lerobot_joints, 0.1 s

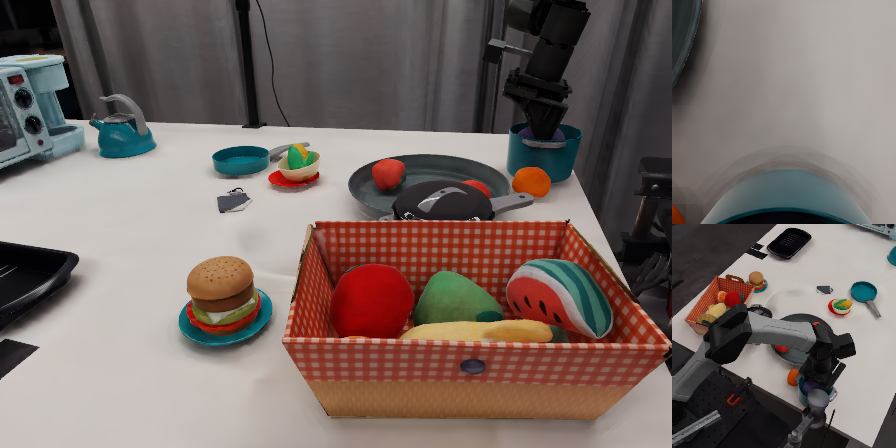R joints -39 130 103 -52 -10 -40, 348 -281 72, 25 2 -97, 2 -100 -2, 62. Camera 379 531 318, 37 -80 -48, -92 -39 -5
{"j1.pos": -39.2, "j2.pos": 130.4, "j3.pos": 103.1, "j4.pos": -52.5, "j5.pos": -10.2, "j6.pos": -39.5, "grip.pos": 83}

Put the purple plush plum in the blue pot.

{"j1.pos": -39.5, "j2.pos": 130.2, "j3.pos": 102.5, "j4.pos": -52.7, "j5.pos": -11.0, "j6.pos": -40.0, "grip.pos": 31}
